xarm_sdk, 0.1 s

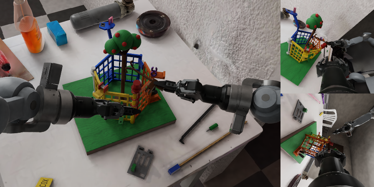R 470 -88 219, 61 79 -12, -19 28 94, 12. L 412 5 224, -6 -88 -47, -72 -29 63, 25. Camera 66 184 845, 51 -28 -81, -38 -92 8
right.set_servo_cartesian([469.6, -87.7, 218.6, 97.0, 18.4, 144.6])
right.set_gripper_position(98)
left.set_servo_cartesian([412.0, 5.1, 223.8, 126.7, -37.7, -28.7])
left.set_gripper_position(211)

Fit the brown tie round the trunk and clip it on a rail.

right.set_servo_cartesian([473.6, -87.3, 218.7, 97.6, 18.5, 145.4])
right.set_gripper_position(0)
left.set_servo_cartesian([412.2, 4.8, 223.6, 126.7, -37.6, -28.7])
left.set_gripper_position(218)
